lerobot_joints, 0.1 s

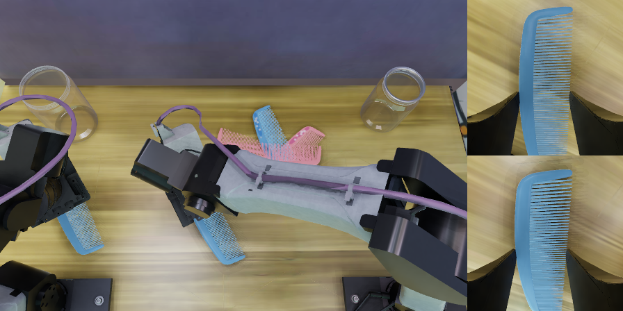R joints 66 112 77 -39 11 38, 168 47 31, 28 16 -95, 46 -89 -2, 53. L joints -18 53 29 -45 -22 -43, 175 296 57, 43 25 -87, 49 -87 0, 54. Camera 2 -1 717, 36 -1 -93, -1 -100 1
{"right_j1.pos": 66.4, "right_j2.pos": 112.4, "right_j3.pos": 76.8, "right_j4.pos": -38.8, "right_j5.pos": 11.1, "right_j6.pos": 38.0, "right_grip.pos": 61, "left_j1.pos": -17.8, "left_j2.pos": 52.6, "left_j3.pos": 28.6, "left_j4.pos": -44.7, "left_j5.pos": -21.5, "left_j6.pos": -42.9, "left_grip.pos": 61}

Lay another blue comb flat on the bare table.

{"right_j1.pos": 67.2, "right_j2.pos": 114.1, "right_j3.pos": 76.0, "right_j4.pos": -38.1, "right_j5.pos": 10.8, "right_j6.pos": 37.5, "right_grip.pos": 49, "left_j1.pos": -17.8, "left_j2.pos": 52.6, "left_j3.pos": 28.6, "left_j4.pos": -44.7, "left_j5.pos": -21.5, "left_j6.pos": -42.9, "left_grip.pos": 49}
